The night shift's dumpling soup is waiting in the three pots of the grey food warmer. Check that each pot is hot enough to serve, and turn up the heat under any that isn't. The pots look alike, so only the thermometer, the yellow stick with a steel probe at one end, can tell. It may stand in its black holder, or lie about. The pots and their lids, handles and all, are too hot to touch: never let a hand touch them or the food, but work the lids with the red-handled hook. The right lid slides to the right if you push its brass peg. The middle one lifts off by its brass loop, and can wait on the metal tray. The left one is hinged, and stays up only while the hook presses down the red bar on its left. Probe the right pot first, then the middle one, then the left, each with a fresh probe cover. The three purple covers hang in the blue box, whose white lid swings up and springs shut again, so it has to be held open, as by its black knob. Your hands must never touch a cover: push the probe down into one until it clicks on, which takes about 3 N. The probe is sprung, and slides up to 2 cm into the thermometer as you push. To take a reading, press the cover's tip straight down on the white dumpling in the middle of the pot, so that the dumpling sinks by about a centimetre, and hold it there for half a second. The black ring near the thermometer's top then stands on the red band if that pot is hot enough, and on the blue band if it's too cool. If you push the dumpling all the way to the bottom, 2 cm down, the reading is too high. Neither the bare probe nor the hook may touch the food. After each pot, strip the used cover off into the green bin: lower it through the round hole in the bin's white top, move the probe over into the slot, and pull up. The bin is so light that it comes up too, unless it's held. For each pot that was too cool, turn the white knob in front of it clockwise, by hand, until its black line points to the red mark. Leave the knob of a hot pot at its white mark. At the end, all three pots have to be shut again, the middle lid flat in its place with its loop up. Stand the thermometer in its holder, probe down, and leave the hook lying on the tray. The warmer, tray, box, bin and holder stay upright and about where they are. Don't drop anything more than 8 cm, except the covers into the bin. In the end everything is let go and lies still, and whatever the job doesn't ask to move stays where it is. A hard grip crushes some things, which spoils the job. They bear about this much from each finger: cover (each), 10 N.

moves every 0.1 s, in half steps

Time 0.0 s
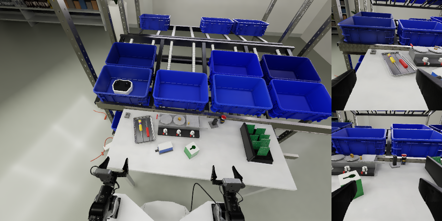C552 R586695311505513599600497496100 L443697323511513599599496490100

R492492505501496508460 L502488504494500498460
R483486511501492514460 L507476508486502497460
R468470522502486528461 L509452519476502496460
R454452532505480538480 L514416531475502492477
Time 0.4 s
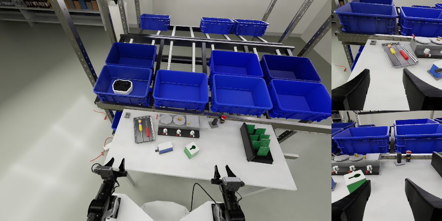C552 R583696313499516599600507500051 L443699323510528595599495491050

R445436538505478544492 L520396547477502490489
R443428542507478546500 L520398559477502490500
R439432545505478546500 L523410568477500490500
R437436545505478546500 L524420574477498492500
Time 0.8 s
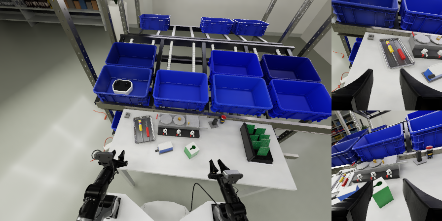C552 R573690318482516597594532512047 L446689331512546588599489492044

R435440545503480546500 L524430578479498492500
R433442545501480544500 L522436583482496495500
R431446543501480544500 L520446585484496497500
R429448541501480542500 L520450585486496499500
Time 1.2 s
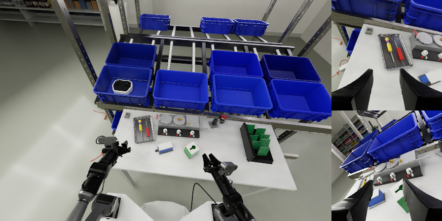C552 R564686324471514595583552518047 L448686341511559580599485498044

R427452538501478540500 L522458585488496499500
R422452536501478538500 L522462585488498499500
R418456532499476538500 L522468583490496501500
R416458530499478536500 L524470580492496501500
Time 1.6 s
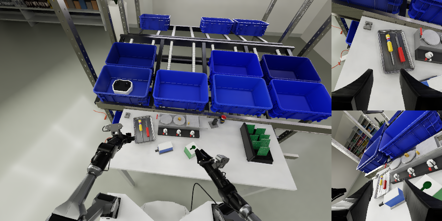C552 R552684330458513590566572521047 L452688355508572568599486503044

R416462526499478536500 L524476576492496501500
R415464522499480534500 L522478575492496501500
R417468520497480536500 L521482573494496500500
R417466518499482536500 L521482571494496500500
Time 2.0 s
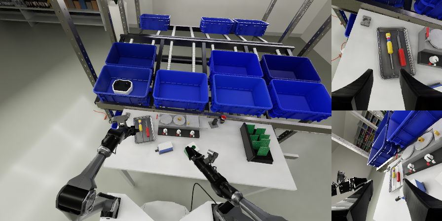C552 R540685333448513584553583520047 L454693365506580560599487508044

R417474516495482536500 L521484567496494502500
R415478512495482535500 L521484565496494502500
R419486510492484533500 L521488561496494502500
R420492508492484529500 L519488561498494502500
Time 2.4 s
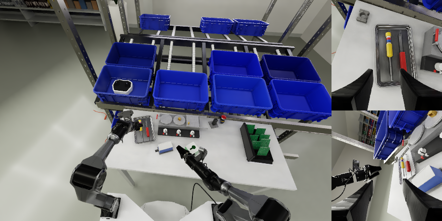C552 R526690335438513577536592513047 L458701376502586550599490514044

R440482506498488524500 L518490557498496504500
R460472505503492520500 L518488555498494504500
R478460502509496513500 L518488551498494504500
R486454501513496511500 L516488549500494504500
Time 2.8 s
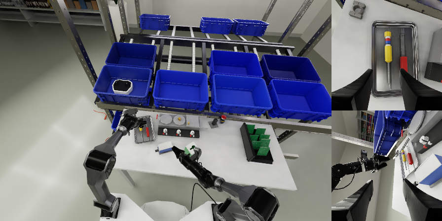C552 R521693335435514575530595509047 L461710383498590543598493517044

R490452503513498509500 L511496541500496506500
R492452505513498509500 L509500535500496506500
R492452503515498509500 L506496530500496506500
R492454503513498507500 L502486526504498504500
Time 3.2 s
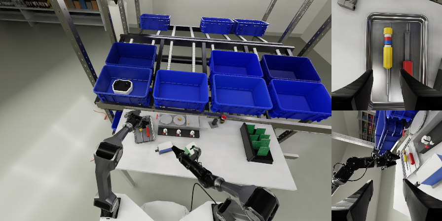C552 R520692335435512575529595510047 L462724388494594534598499521044

R494458502513498507500 L500472522506500504500
R496468500510498505500 L500462522510500501500
R498480498506498502500 L500452524512500501500
R498490498 L500444524514500501500
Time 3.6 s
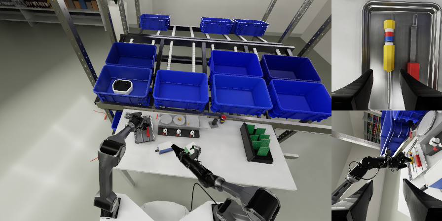C552 R519688336434508575526596513047 L462731388493595530598501521044

R500496498 L498438526516502501500
L498436526516502499500
R500506500 L498436526516502499500
R500506500 L498436524516500501500
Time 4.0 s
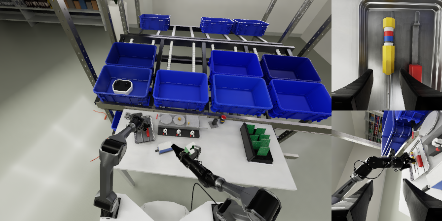C552 R519687336434506575526595515047 L462734388492595529598501521044

R500506500 L500436524514500501500
R500506500 L500430524516500499500
R500504500 L498424524516500499500
L498418522516500499500
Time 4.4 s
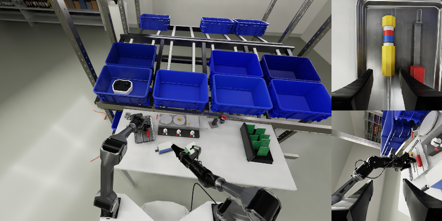C552 R519687336434507575526595514047 L462736389492595529598502521044

L500418522516502499500
L500418522516502499500
L500418522516500499500
L499426516514500499500
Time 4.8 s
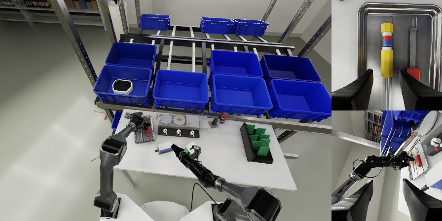C552 R519687336434507575526595514047 L463734390493595531598501521044

L499442510510500501500
L498466504506500502500
L498486500
hold
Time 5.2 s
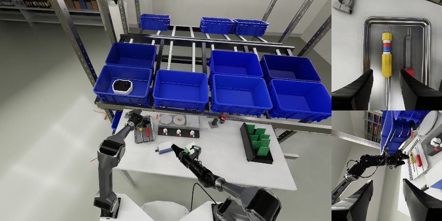C552 R519687336434507575526595514047 L462726392493593536598500521044

hold
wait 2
L500512500
L500522500
L502540500
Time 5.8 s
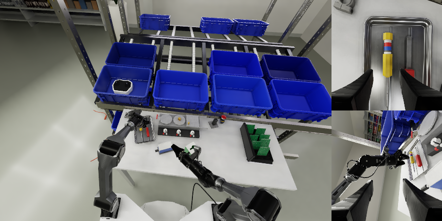C552 R519687336434507575526595514047 L462727392492593536598500521044

L504556502
L506562502
L506560502
L506542502
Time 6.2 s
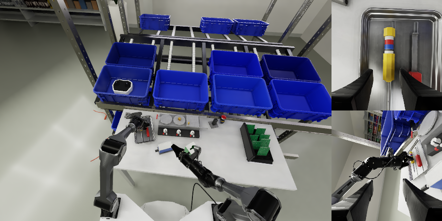C552 R519687336434507575526595514047 L461734392492593535598501522044

L506528502
L508518499
L506514500
L506514500
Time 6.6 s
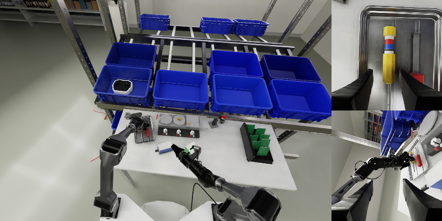C552 R519687336434507575526595514047 L461735392492593536598500522044

L506514500
L506514500500504500460
L506512500500502500460
L506508498500502500470
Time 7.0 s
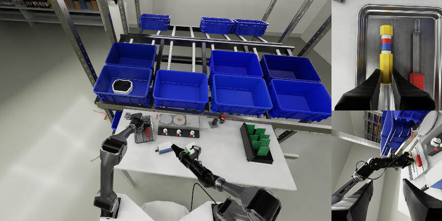C552 R519687336434507575526595514047 L462736392492593536598500521020

L504504498498502500481
L504504498498502500481
L504504498498500500481
L502490498
L502474498
L504446496500502500490
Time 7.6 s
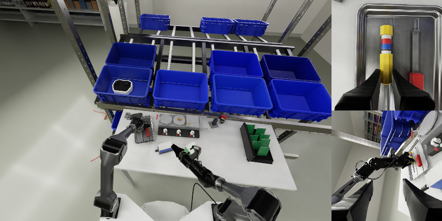C552 R519687336434507575527595514047 L462736391492593535598501520019

L504418496500504498490
L504406500
L515402491504516496490
L524410478504526496490
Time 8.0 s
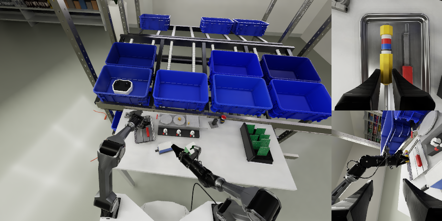C552 R519687336434507575527595514047 L463727391494593535599500517019

L534416467504538494490
L539424459504542494490
L541428455504544494490
L543430455505546492490
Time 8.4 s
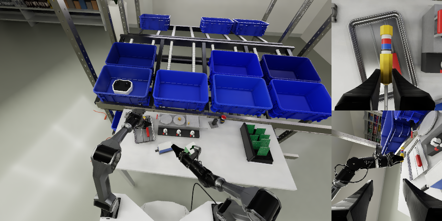C552 R519687336434507575527595514047 L470715385506593537600497492019

L543432455507546491490
L543432455509546491490
L545442453509546491490
L546450450509548491490
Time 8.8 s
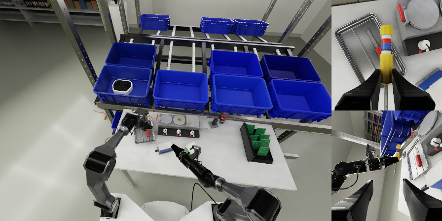C552 R519687336434507575527595514047 L476706377518591537594495466019

L550460450507548491490
L550468450507550489490
L552470450509550489490
L552472448511550489490
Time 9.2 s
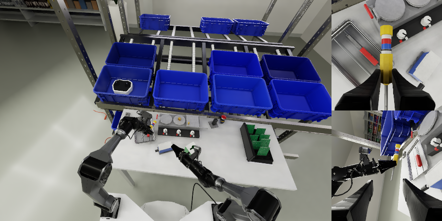C552 R519687336434507575527595514047 L482703370529589534582495444019

R491500511 L552468450513548487490
R480500522 L553466452513546485490
R468502534 L551466456515544485490
R467504539 L549468458515540485490
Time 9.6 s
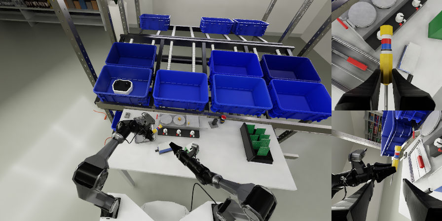C552 R516687339434507575526595515047 L488699361542586530561498421019

R472504532500500502500 L542472467511532485490
R476504526 L536474473509524485490
R480502522 L532476478507520485490
R481496519 L531480480505516486490
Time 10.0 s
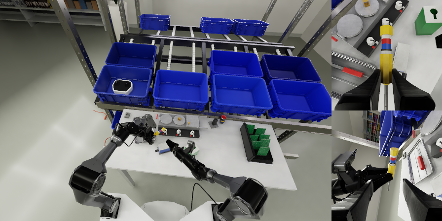C552 R512689344434508574527595514047 L492696357548583529548503412019

R485494517 L531480482503514486490
R487494515 L529480484503512486490
R491492511 L527482486501508486490
R491492511 L527482486501508486490
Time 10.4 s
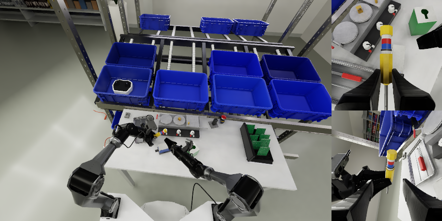C552 R510690346434508574527595514047 L493695355552581528541505409019

R491492511 L527482486501510486490
R491490509 L525482488501508486490
R494488504 L523484490499504486490
R498488502 L519486493495500488490
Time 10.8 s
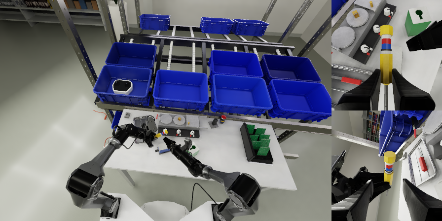C552 R508690347434508574527595514047 L494694353554580528537507407019

R500490502 L520488497495498488490
R502488500 L518488497495498488490
R500490500 L518488499495498488490
R500490500 L518488499495498488490
R502492500 L514490499495498490490
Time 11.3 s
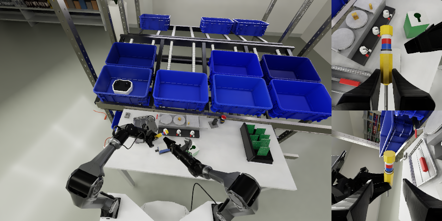C552 R508689348434508574527595514047 L496693353556578527538505407019

R502494500 L510492499497498492490
R500496500 L506496500
hold
hold
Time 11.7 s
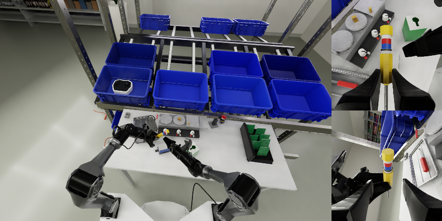C552 R508689348434507575526595514047 L497693353558577527538503408019

hold
hold
R494498506
R489500513
R480500524
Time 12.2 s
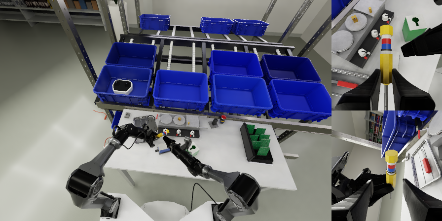C552 R507687349434505575525596516047 L497693353558577527538504408019

R474508528
R476514526
R480518522
R483520517496500494500
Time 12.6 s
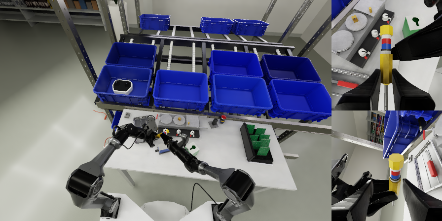C552 R504687353434504575524596517047 L497693353558577527538504408019

R485520517496500494500
R487520515496500496500
R487520513496500496500
R487518513496500496500
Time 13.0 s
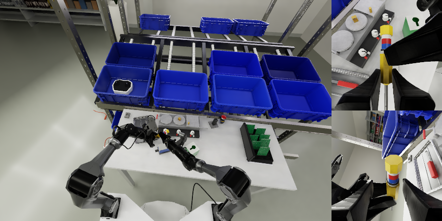C552 R502688355434504575524596516047 L497693353558577527538504408019

R487516513
R491514509
R494514504496500494500
R498514502496500494500
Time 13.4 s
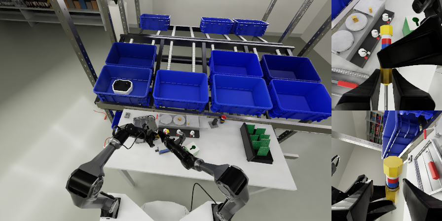C552 R500689357434505575524596516047 L497693353558577527538504408019

R498512500496500494500
R500512500
R500512500
R500508500
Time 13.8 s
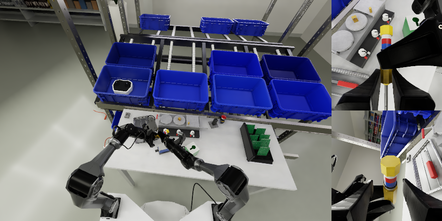C552 R500689357434506575525596515047 L497693353558577527538504408019

R500506500500500498460
R500504500500500498460
R500502500500500500468
R500500500500500500481
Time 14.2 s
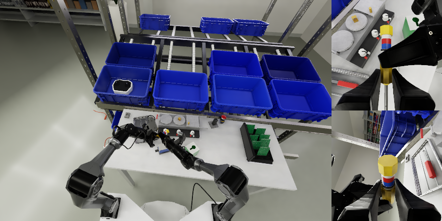C552 R500690357434507575526595514020 L497693353558577527538504408019

R500498500500500500481
R500500500500500500481
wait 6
L500500500500500500523
L500500500500500500523
L500500500500500500518
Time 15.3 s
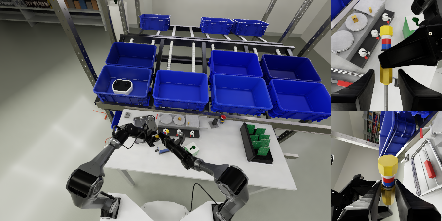C552 R500691357434508575527595514020 L497693353558577527538504408040

hold
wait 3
L494492498
L488484495
L475468488
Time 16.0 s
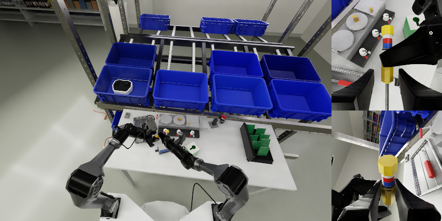C552 R500691357434508575527595514020 L496692353558577527539503408041

L464452481498500500500
R510496503504502496490 L461470487492492505509
R519492509505504492490 L460494497485482509509
R541488515511508483490 L463526511479470516505
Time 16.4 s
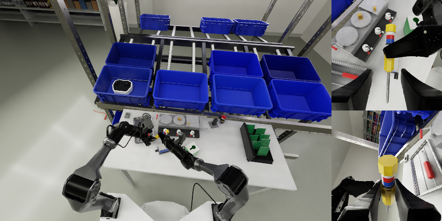C552 R500691357434508575528595515020 L491687352556578527542501409049

R562482521514512475490 L461544519477462518500
R578478526516516471490 L464554525477458518500
R584478524516516467490 L464558531479456520500
R584482520513516465490 L465552537485454519500
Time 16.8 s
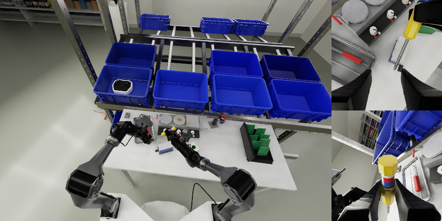C552 R512687361441511580545587521020 L485695355541587527563494423049

R586484518513516465490 L463546541489452519500
R585486514511516463490 L463542545493452519500
R587488512511514463490 L463540547497452518500
R587490508509514463490 L464536549501452516500
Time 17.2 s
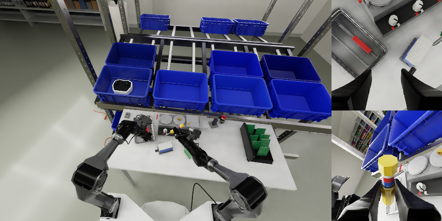C552 R523684363449515585560577523020 L481702359528592528580494440049

R587492506509514463490 L464532551505452516500
R584494500507512459490 L466526557511452515500
R584496498507512459490 L468522559513452515500
R584498496505512458490 L471518562519452513500
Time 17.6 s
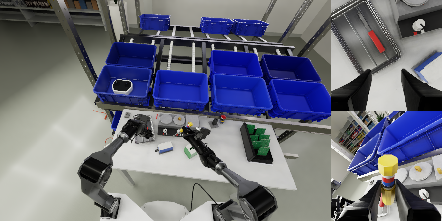C552 R538681364460520589577560521020 L476709367511593534595500469049

R584500492505512458490 L473514564521454512500
R583502488503512458490 L479510568527456510500
R583504486501512458490 L485504569531458508500
R585506484499512458490 L493500571534460503500
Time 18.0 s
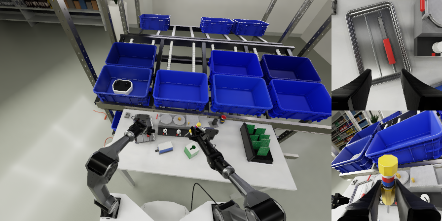C552 R551679362469524592590540519020 L474714375498590542600504497049

R585510482497512458490 L497496572536462501500
R582512476495512458490 L505496572538468497500
R578514474495510460490 L509496568536474497500
R557516482494508470490 L506490552530486500500
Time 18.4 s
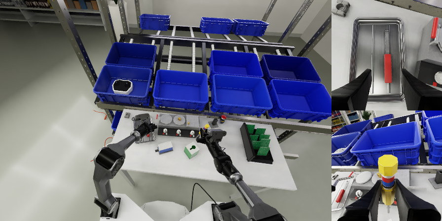C552 R563677358480529594597520515020 L476718383491585553598499520049

R547520484492506477490 L501496540522496504500
R539520485492504479490 L496502530517504509500
R539520485493506481490 L496508526513506511500
R533520487493504482490 L494508523511508511500
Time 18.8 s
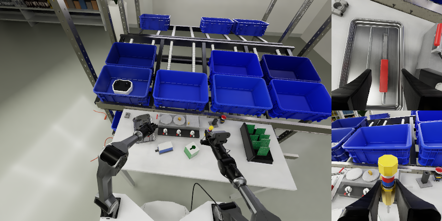C552 R568677355485531594599511513020 L477722386490583556597496524049

R525522492493504484490 L491502519511508511500
R520522495491504491490 L491496515511508511500
R516522497491504491490 L489494515509508513500
R516522497492504495490 L487494513509508513500
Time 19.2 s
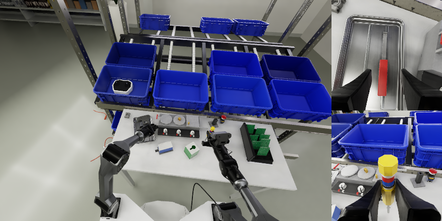C552 R571677354487532594599503512020 L477726387490582556597496524049

R516522499492504497490 L487494513509510513500
R516522499492504497490 L489492515509510511500
R512522499492502497490 L487490513509508511500
R510522499492502497490 L485486511509508513500
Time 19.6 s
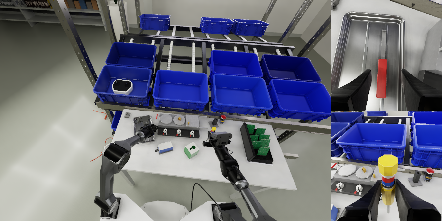C552 R572677353489532594599502511020 L477728388490582556597496524049

R506522500494502498490 L485480511509508513500
R506522502494502500490 L485478511509508513500
R506522502494502500490 L487476511509508511500
R506520504494502500490 L487476511509508511500
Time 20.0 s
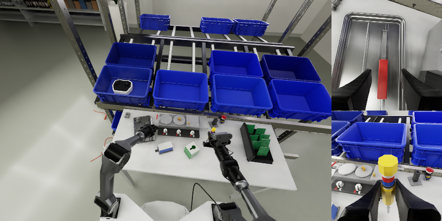C552 R573677353489533594599501511020 L477729388489582556597496524049

R504516504494502500490 L487478511509508511500
R502514504 L489480509507506510500
R502512504 L492482507506504506500
R502510502 L494488504
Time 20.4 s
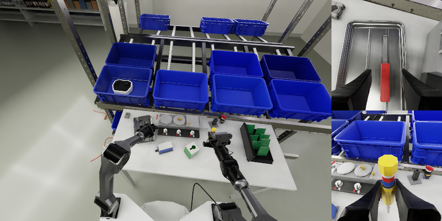C552 R573679353490534593599502511020 L476726389488580559598500520049

R502506500 L496496502
hold
hold
hold
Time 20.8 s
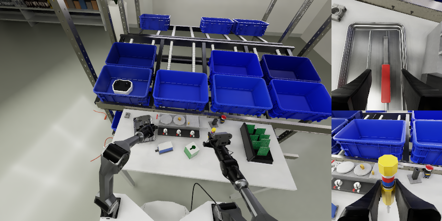C552 R573679353490535593599502511020 L475726389488579560598500520049

hold
hold
L500512500
L500522500
